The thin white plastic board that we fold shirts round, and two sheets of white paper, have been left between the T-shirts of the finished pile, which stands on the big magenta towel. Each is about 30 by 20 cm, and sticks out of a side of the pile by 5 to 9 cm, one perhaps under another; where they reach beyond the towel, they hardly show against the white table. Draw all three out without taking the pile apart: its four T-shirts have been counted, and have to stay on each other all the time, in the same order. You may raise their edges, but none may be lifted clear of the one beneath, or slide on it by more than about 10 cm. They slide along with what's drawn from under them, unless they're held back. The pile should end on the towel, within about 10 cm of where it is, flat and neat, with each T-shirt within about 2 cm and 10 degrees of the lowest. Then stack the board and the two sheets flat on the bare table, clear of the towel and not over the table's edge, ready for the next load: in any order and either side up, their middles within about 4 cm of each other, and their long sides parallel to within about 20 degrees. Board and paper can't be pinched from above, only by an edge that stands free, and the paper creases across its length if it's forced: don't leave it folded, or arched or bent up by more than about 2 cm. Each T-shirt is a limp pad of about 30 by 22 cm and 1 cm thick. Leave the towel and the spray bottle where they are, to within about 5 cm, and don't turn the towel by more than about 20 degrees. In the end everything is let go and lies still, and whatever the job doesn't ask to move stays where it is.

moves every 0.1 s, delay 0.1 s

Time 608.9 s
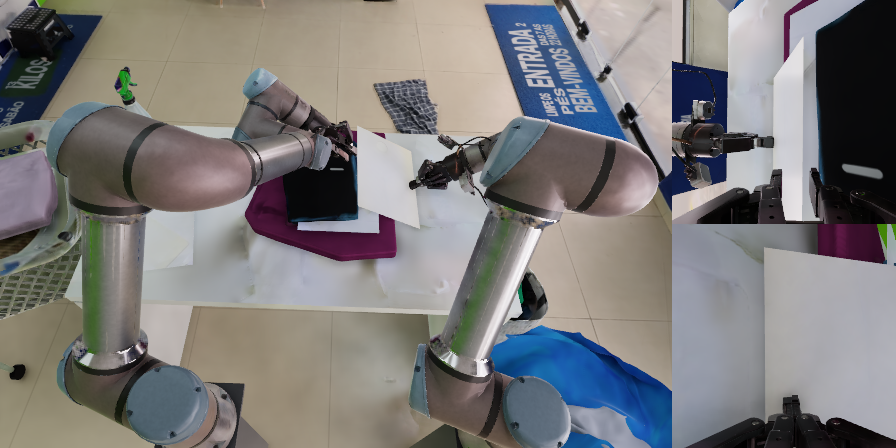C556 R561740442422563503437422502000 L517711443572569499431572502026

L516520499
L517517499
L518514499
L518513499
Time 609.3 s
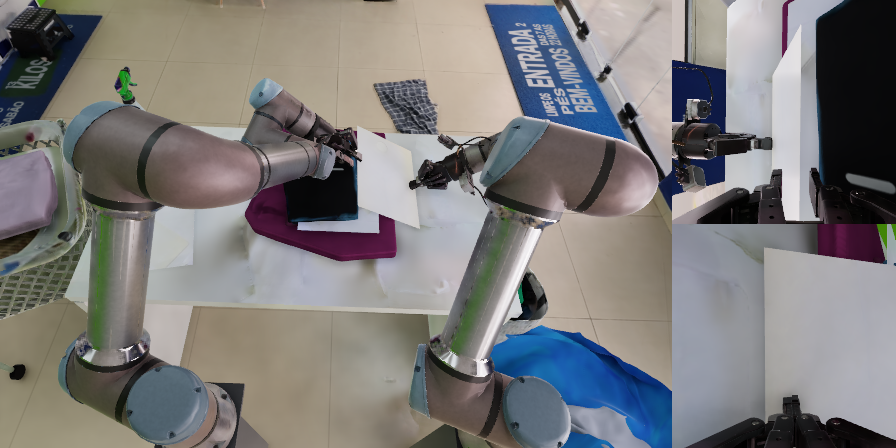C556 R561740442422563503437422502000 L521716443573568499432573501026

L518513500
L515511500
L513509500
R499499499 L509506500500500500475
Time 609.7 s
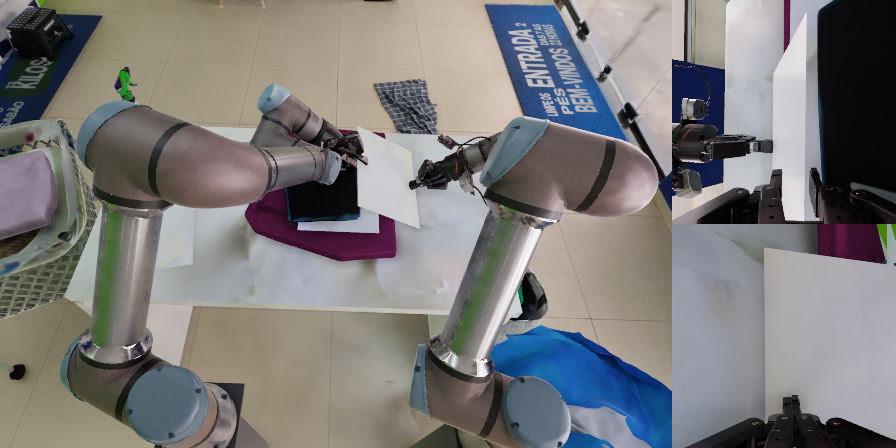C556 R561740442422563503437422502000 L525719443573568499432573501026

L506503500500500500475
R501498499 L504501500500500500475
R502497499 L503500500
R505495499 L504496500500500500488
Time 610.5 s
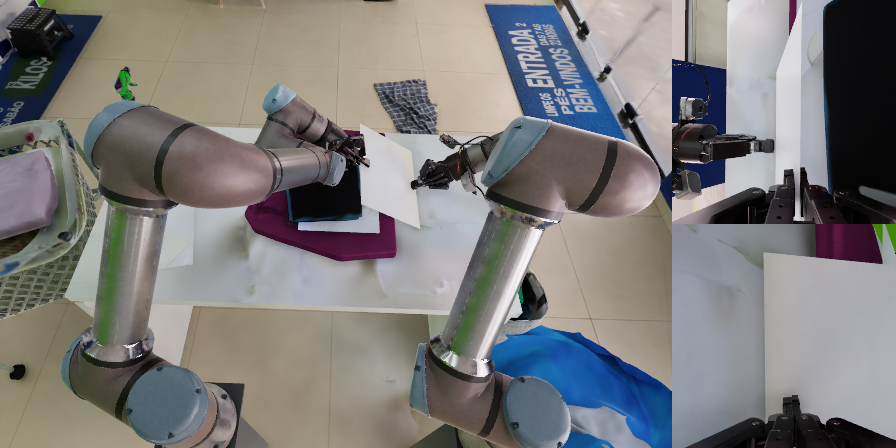C556 R563738442422562503438422502000 L528718443573568499432573501005

R527483500 L510478500
R524484500 L508477500
R521486500 L505476500
R515490500 L502480500
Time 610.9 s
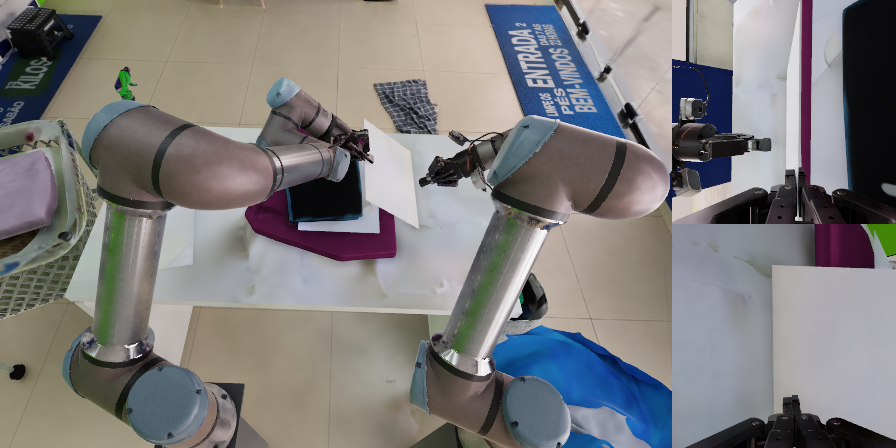C556 R569735441422562503438422502000 L530713443573569499431573501002

R509493501 L500483500
R505495501 L499488500
R503497501 L499492500
R502498501 L499495500
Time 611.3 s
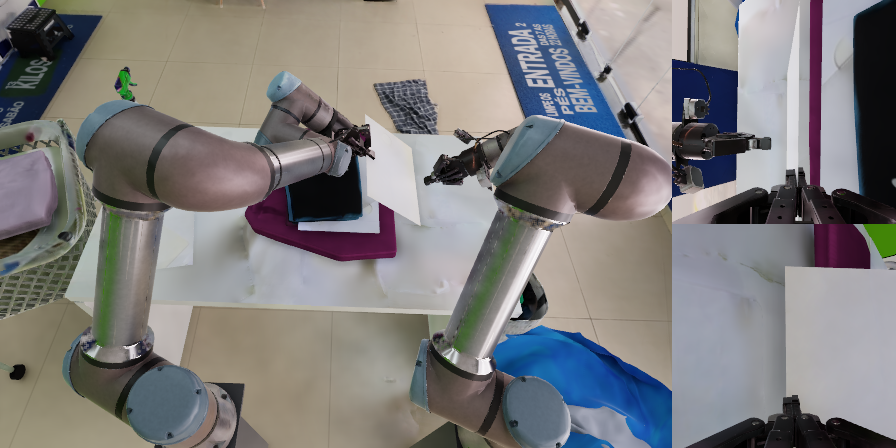C556 R571734441422562503438422502000 L530710443573569499431573501002

R501498500 L499496500
R501498500 L499498501
hold
hold
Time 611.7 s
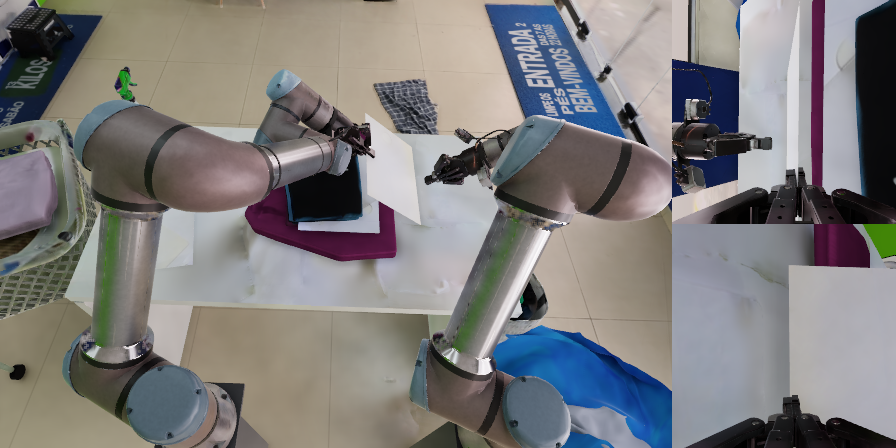C556 R571733441422563503437422502000 L530709443573569499431573501002

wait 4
L498497499
L495494498
L489486497
L484478495
L476468493
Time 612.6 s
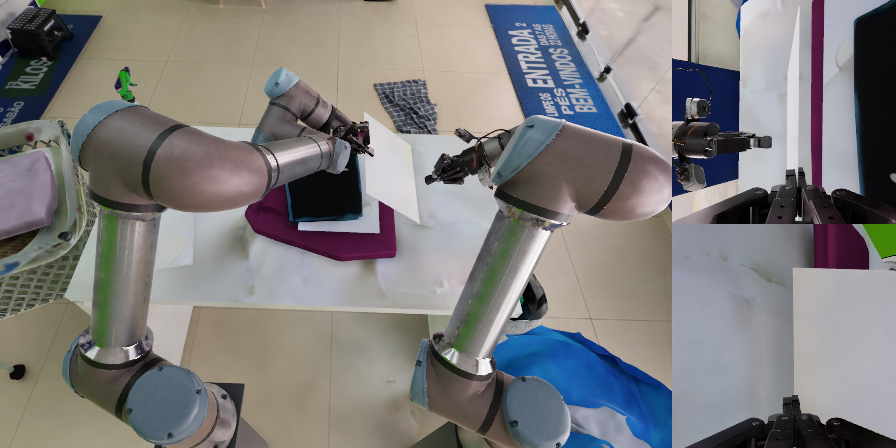C556 R571733441422563503437422502000 L529707443573569499431573502002

L470460492
L463453490
L459448489499500501498
L453448488
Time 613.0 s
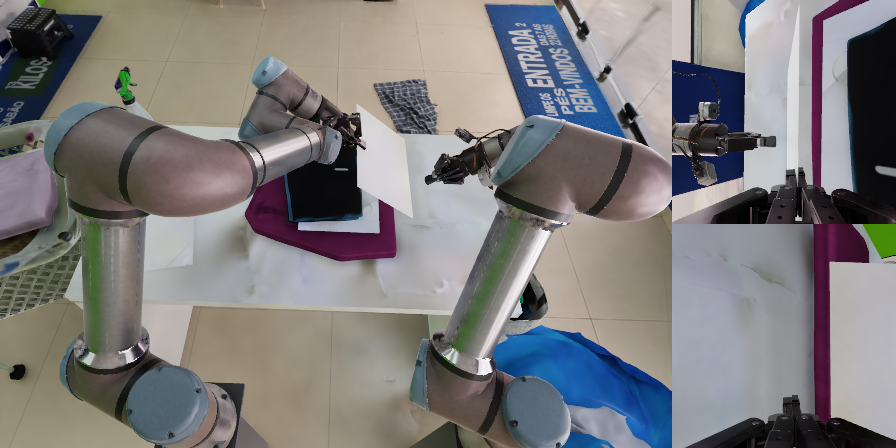C556 R571733441422563503437422502000 L521697441573569499431573501002

L448449486
L439456484500499502498
L431463482
L421473480500499503498
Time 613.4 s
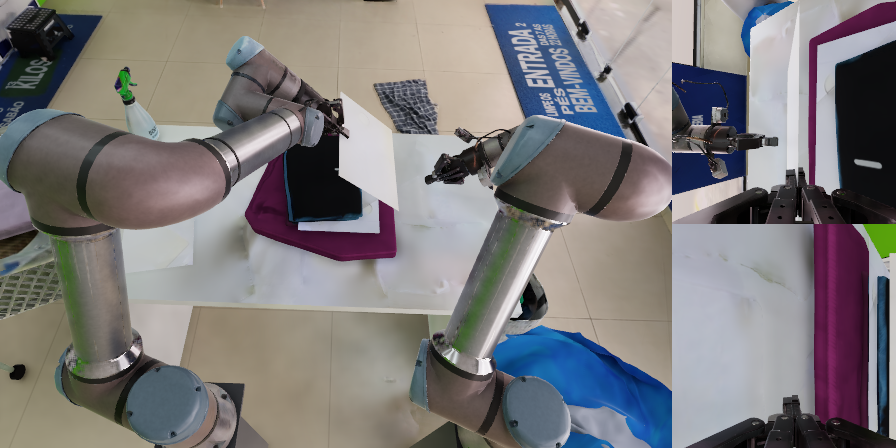C556 R571733441422563503437422502000 L508685438572570499430572501002

L413481478
L406488476500499503498
L401492475500499503498
L399495474500499503498
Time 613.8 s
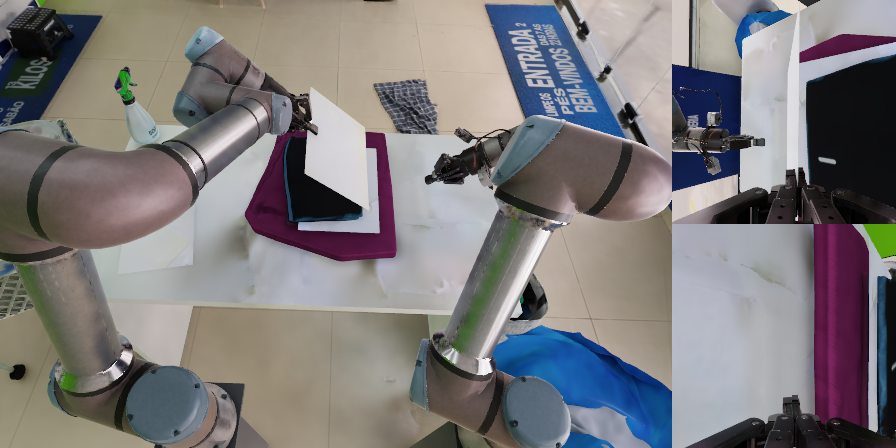C556 R571733441422563503437422502000 L487681434570571500429570501002

L397496474499499503498
L397499474
L397501474
L397505473
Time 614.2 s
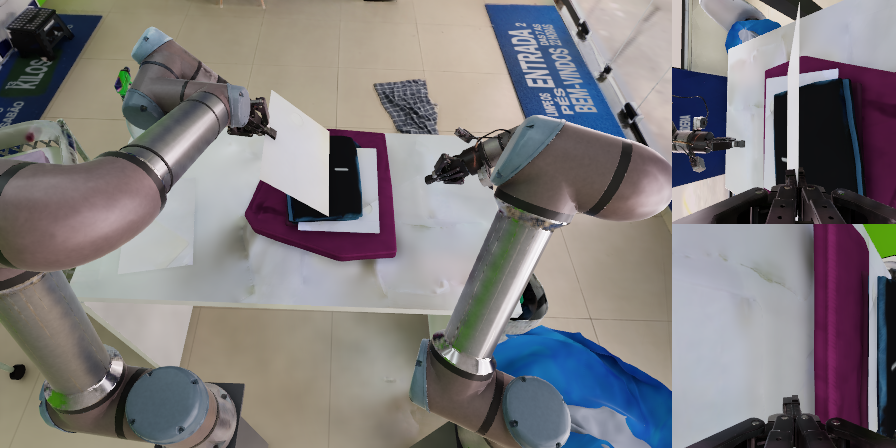C556 R571733441422563503437422502000 L462680429568573500427568500002

L398508473500498500498
L398513474500498498498
L399516475501497497498
L400521475500497495498
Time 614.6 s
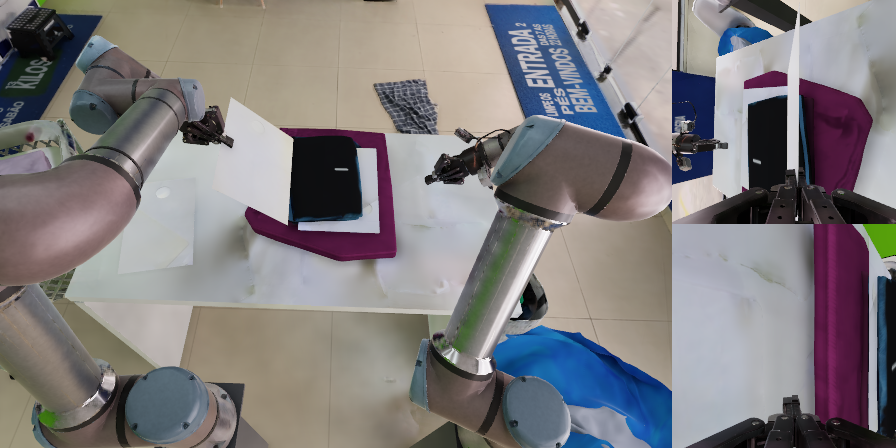C556 R571733441422563503437422502000 L437682423568573501427568499002

L401525475500497494498
L403528476500496493498
L405531476501496492498
L408535477501495491498
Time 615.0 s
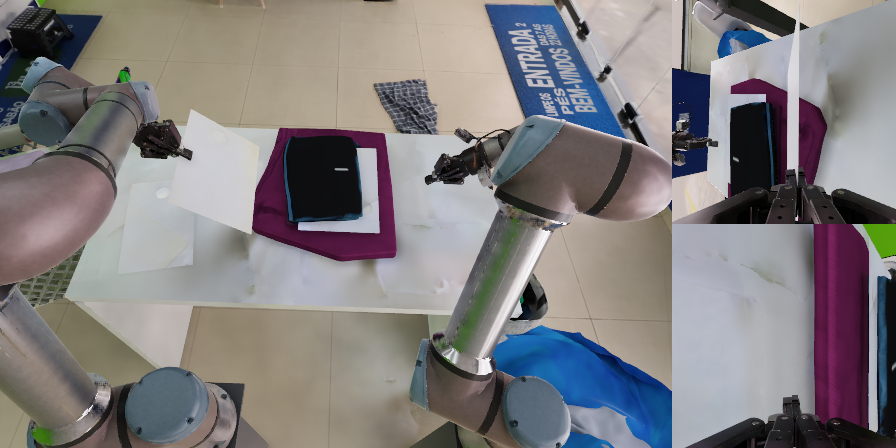C556 R571733441422563503437422502000 L413688418572569503431572497002

L411538478501495489498
L415542479501495488498
L418544480501495487498
L423547481501495487498
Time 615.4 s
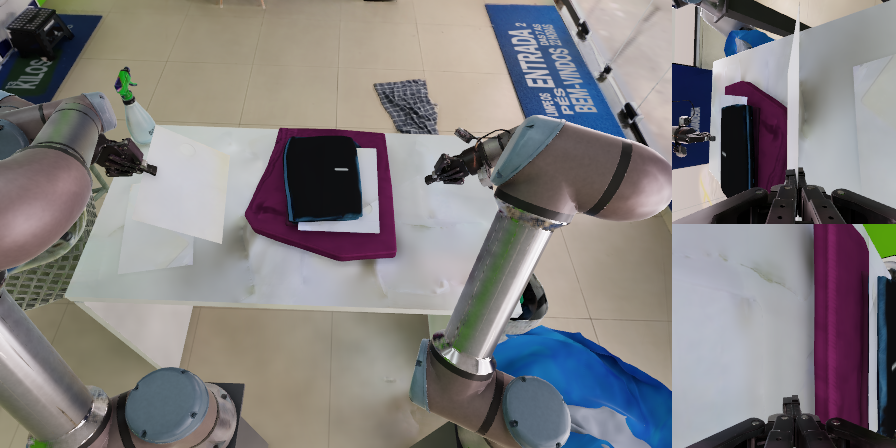C556 R571733441422563503437422502000 L391698413578563506437578495002

L427549482501495487498
L436551484501495489498
L444552486501496491498
L455553489501497494514
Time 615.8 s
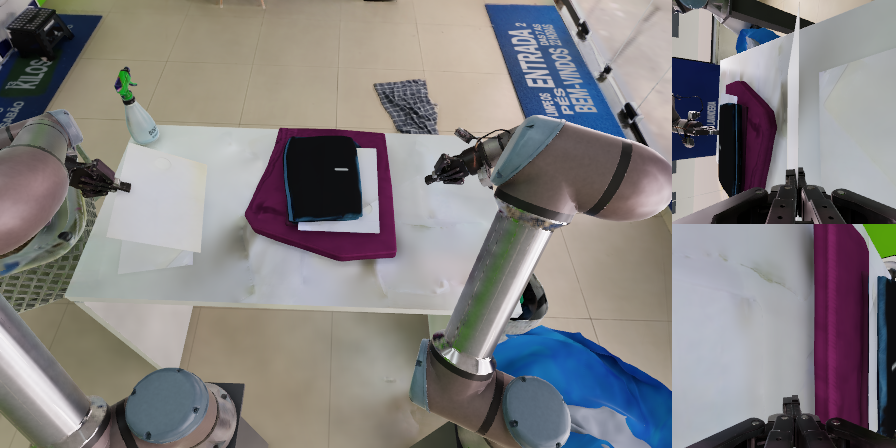C556 R571733441422563503437422502000 L374709409583555510446584493002

L465553492501498497505
L474552494500499502516
L480552496499499505516
L484549497499500508510
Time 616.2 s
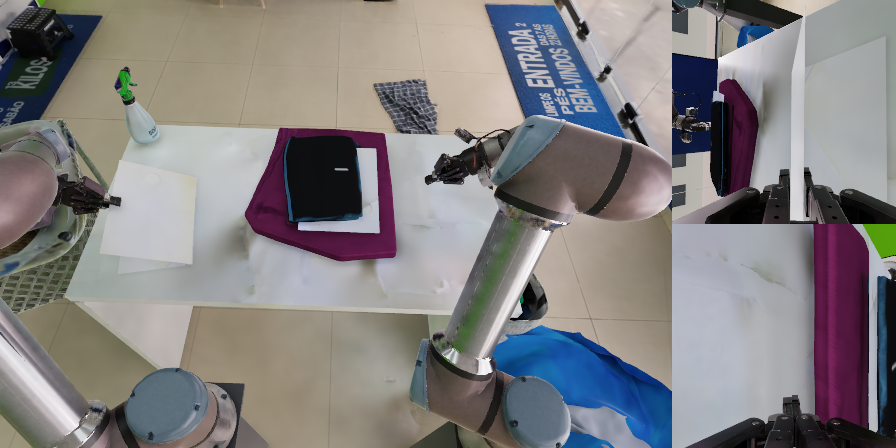C556 R571733441422563503437422502000 L366722407584554512447584493009

L486548497498500509515
L489542497498500510511
L491537497498500509509
L494529498498500508505
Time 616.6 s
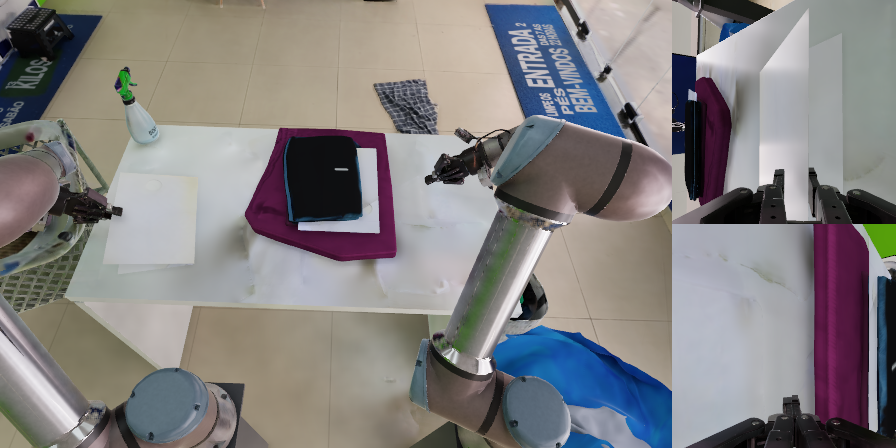C556 R571733441422563503437422502000 L362732407579560511441580492023

L496523499499500506500
L498516499499500504500
L499510499
L500506500
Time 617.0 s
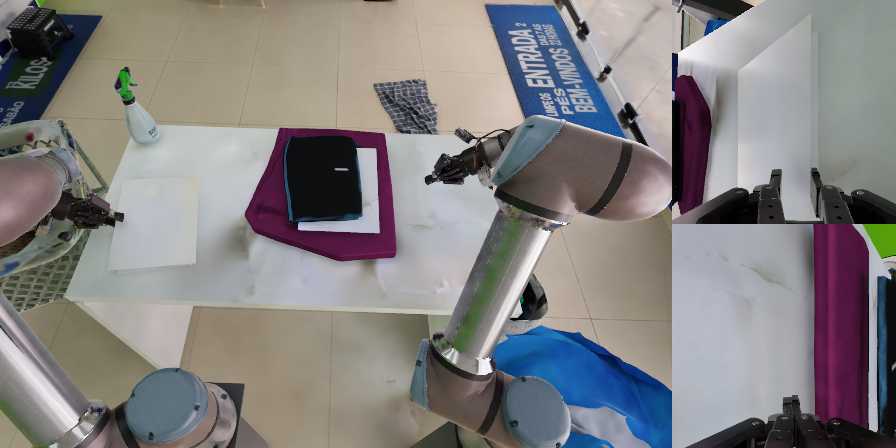C556 R571733441422563503437422502000 L361737407576564511437577491027

L501503500
L502502500
L502502500
L502502500
